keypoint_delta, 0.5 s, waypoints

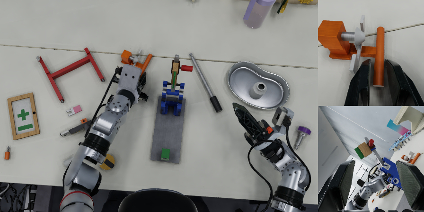R 184 776 228, -66 -32 68, 9 86 50, 55. L -53 915 375, 32 46 83, 93 0 -36, 20. Camera 925, 0 96 29, 100 0 0

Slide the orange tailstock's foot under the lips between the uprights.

R500500500499496497500504502 L503501500483503506519503492
